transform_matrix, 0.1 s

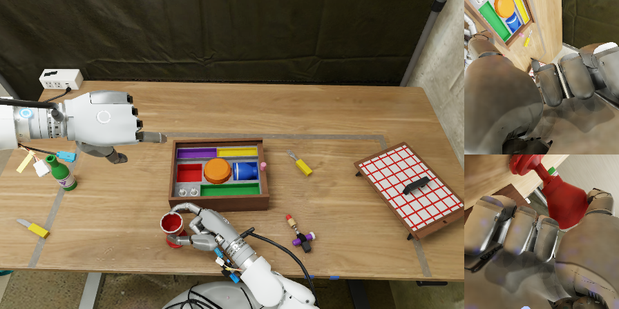R 392 135 83, -2 96 -27, -100 -2 1, 52, tips -69 -134 229, -67 -200 230, -31 -147 129, -10 -149 125, 9 -156 118. L 429 162 377, 53 -8 -85, 33 -90 29, 69, tips -59 126 220, -59 207 221, -20 149 122, 1 151 118, 20 157 110. Camera 26 -13 889, 59 0 -80, -1 -100 0
right matrix: -0.008 -1.000 -0.020 0.392 -0.270 -0.017 0.963 0.135 -0.963 0.013 -0.270 0.083; gripper: 0.052; thumb: -0.069 -0.134 0.229; index: -0.067 -0.200 0.230; middle: -0.031 -0.147 0.129; ring: -0.010 -0.149 0.125; little: 0.009 -0.156 0.118
left matrix: 0.783 0.330 0.527 0.429 0.432 -0.898 -0.079 0.162 0.447 0.289 -0.846 0.377; gripper: 0.069; thumb: -0.059 0.126 0.220; index: -0.059 0.207 0.221; middle: -0.020 0.149 0.122; ring: 0.001 0.151 0.118; little: 0.020 0.157 0.110

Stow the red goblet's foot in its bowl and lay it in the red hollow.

right matrix: -0.005 -1.000 -0.020 0.391 -0.263 -0.018 0.965 0.134 -0.965 0.010 -0.263 0.105; gripper: 0.005; index: -0.067 -0.201 0.230; middle: -0.031 -0.147 0.130; little: 0.009 -0.156 0.117
left matrix: 0.777 0.223 0.588 0.425 0.371 -0.918 -0.142 0.135 0.508 0.329 -0.796 0.372; gripper: 0.071; middle: -0.020 0.150 0.122
